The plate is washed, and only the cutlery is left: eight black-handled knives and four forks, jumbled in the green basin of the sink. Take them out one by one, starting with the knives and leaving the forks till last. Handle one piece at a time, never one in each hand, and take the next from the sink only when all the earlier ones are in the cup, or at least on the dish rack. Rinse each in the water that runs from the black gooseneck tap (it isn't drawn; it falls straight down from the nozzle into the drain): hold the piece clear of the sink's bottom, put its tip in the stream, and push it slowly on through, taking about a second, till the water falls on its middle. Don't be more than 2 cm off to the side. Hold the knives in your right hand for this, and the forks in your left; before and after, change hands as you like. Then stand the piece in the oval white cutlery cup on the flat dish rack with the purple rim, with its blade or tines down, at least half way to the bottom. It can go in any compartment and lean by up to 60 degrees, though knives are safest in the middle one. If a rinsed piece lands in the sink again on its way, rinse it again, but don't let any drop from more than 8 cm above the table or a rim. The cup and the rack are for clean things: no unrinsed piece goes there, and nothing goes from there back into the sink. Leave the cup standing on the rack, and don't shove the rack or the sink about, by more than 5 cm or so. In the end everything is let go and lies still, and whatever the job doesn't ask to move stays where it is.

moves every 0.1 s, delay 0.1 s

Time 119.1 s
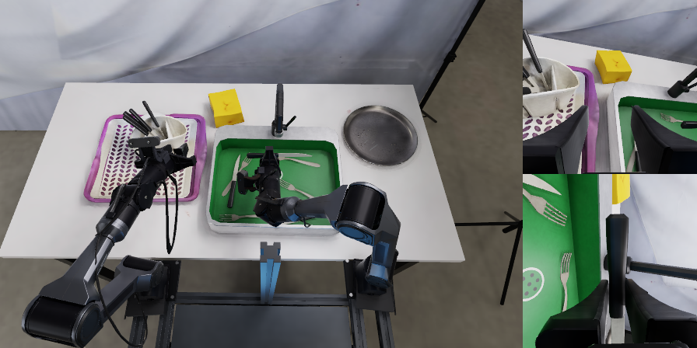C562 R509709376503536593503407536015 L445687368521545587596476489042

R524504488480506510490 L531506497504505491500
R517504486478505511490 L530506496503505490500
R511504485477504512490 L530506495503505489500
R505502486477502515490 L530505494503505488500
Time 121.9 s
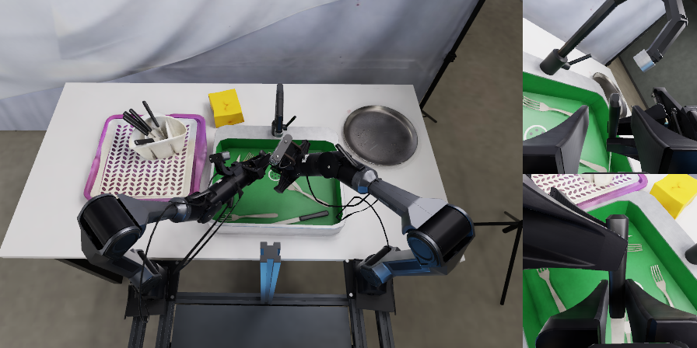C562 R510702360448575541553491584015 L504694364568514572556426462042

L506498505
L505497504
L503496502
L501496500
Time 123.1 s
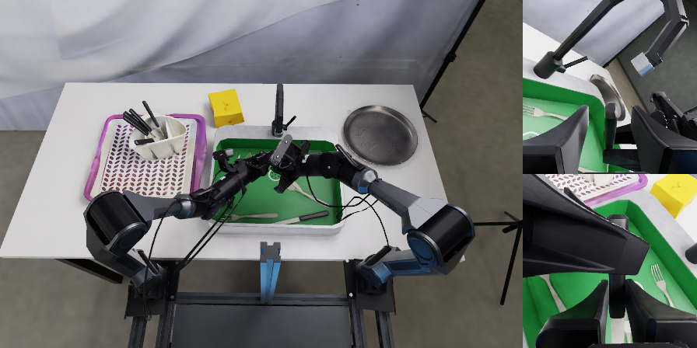C562 R510703360448575541553491584015 L506693366568513572555426461042

hold
L500501499500500500460
L500501499500500500460
L500501499500500500474
L500501499500500500491
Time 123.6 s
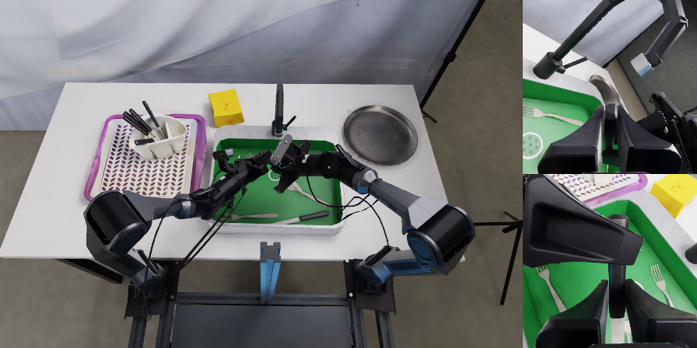C562 R510703360448575541553491584015 L506693366568512572555426461010

L500501499500500500491
L500501499500500501491
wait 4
R500500500500500500517
R500500500500500500517
R500500500500500500513
hold
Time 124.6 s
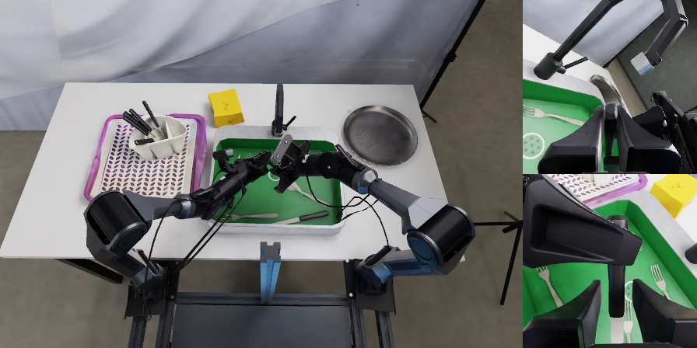C562 R510703360448575541553491584030 L506693366568513572556427460010

R503496498
R506492496
R511487492
R515484489
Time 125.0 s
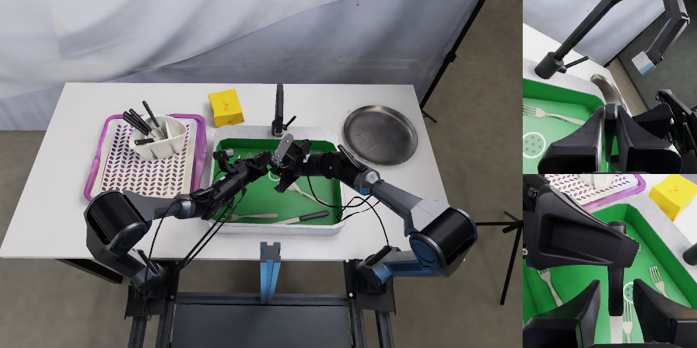C562 R511700359447574542554491584031 L506693366568513572556427460010

R518488487498498497500 L495498495
R519493486498496495500 L489497489
R518504488498493491500 L478495490501496500491
R516512489498491488500 L470492494503493501491
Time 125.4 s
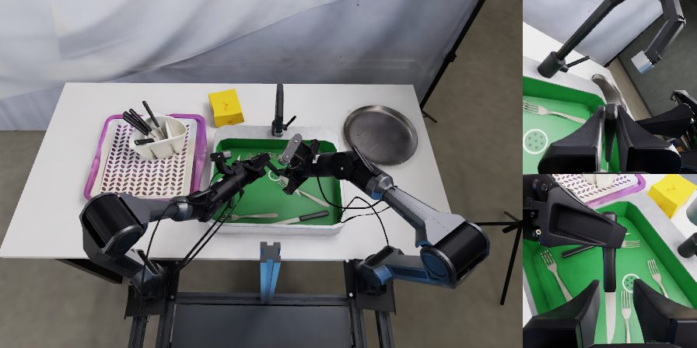C562 R516696355448575540552491585031 L503693364568513573556427461010

R515519490497488487500 L465489505506489503491
R514522490497488486500 L463487513508486505491
R514525490496487487500 L463486519509484506491
R514527490495487487500 L461487522509482507491
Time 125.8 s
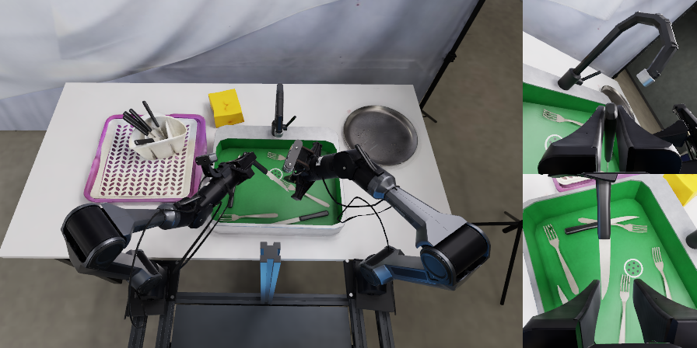C562 R521701352454583533540486591031 L491689366557511582564432465010

R515529489494487486500 L460487523508482507491
R515530488494487486500 L460486523508482507491
R515531487493487487500 L460485522508481507491
R516531487493486487500 L460484522507481507491
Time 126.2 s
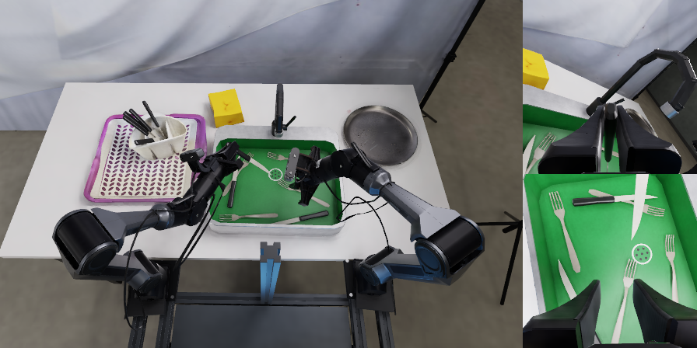C562 R525707350460588525527485595031 L480687372541509591574439473010

R516530487492486488500 L459481522507481507491
R517530486492486488500 L460479522506481507491
R517529485491486488500 L460478520506481507491
R517529485491486489500 L460479519505480507491
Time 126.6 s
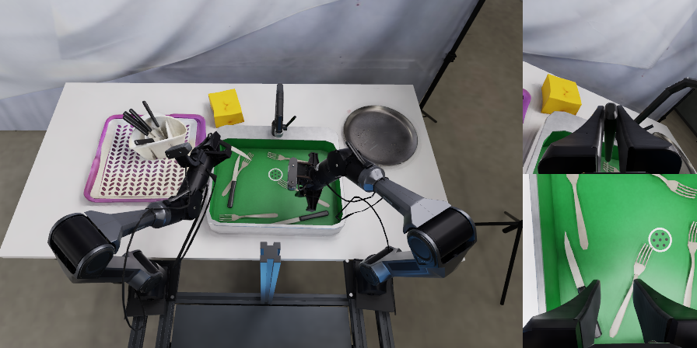C562 R529715347468594515512488599031 L467684378521508598583446487010

R517529484490486489500 L459479518504480507491
R518529484490486490500 L458479517503480506491
R518530483490486490500 L457480516502480506491
R518530483490485491500 L457480514501480506491
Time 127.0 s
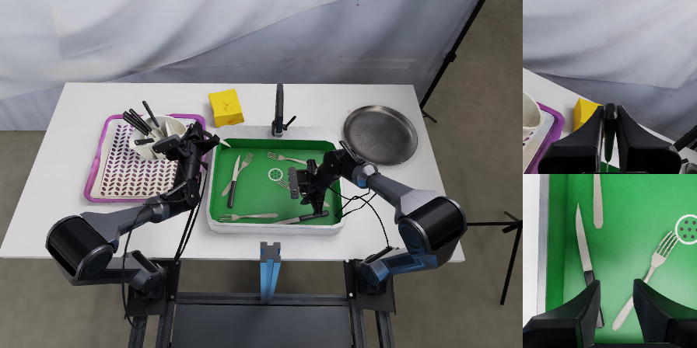C562 R534723344477597503495495600031 L452679384496507600588454507010

R516530483490486492500 L457480513499480506491
R515530484490487492500 L456480512499480506491
R511521487492491494500 L456481510498480505491
R508512491494495496500 L456481508497480505491
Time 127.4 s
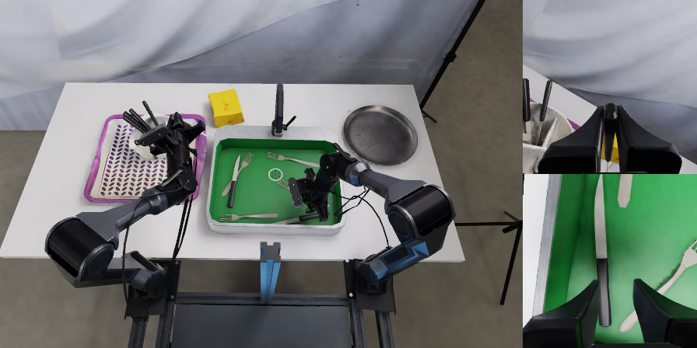C562 R537731341483598494483503599031 L440675387477509597588459525010

R505506494496497498500 L456482507495480505491
R505505495497498498500 L456483507494480504491
R505504495497499498500 L456485506493480504491
R505504495497499498500 L456487505492480503491
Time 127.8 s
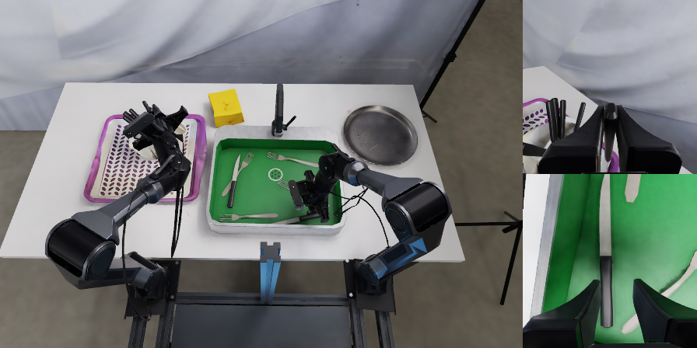C562 R538732340484599493481504598031 L426670389456513589581463545010

R504504495497499499500 L456491505491481503491
R503503496 L455494505490481502491
R502501497 L466508507492485501491
L478521509494489501491
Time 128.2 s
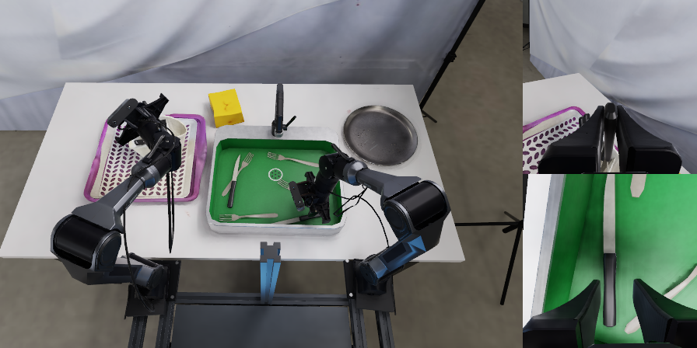C562 R539733339486599491480506598031 L411668390438521576570470565010

L492532512497494501491
L499536513499497501491
L500524509
L501521508
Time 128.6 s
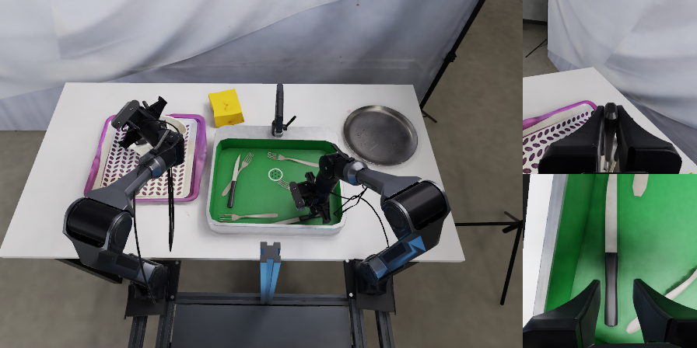C562 R539733339486598490480507598031 L408678393433525570564473572010

L502519508
L502521508
L501515506
L501511506
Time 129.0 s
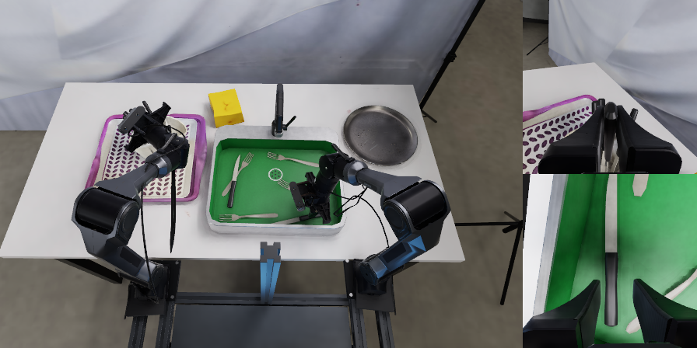C562 R539733339486598490480507598031 L409686395432525569564473572010

L502510506
L502510506
L502509505
L502508504
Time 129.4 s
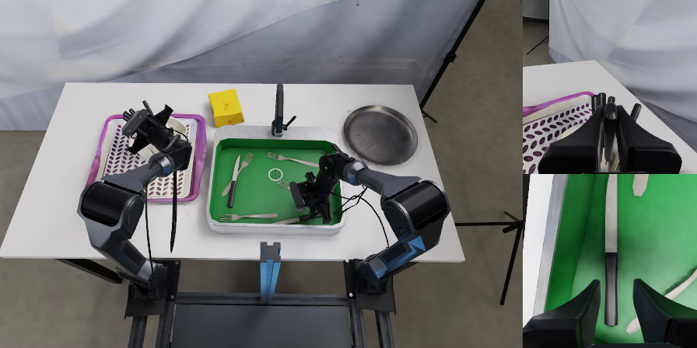C562 R539733339486598490480507598031 L409690396432525569564473572010

L503508505
L503508505
L503507505
L503504504
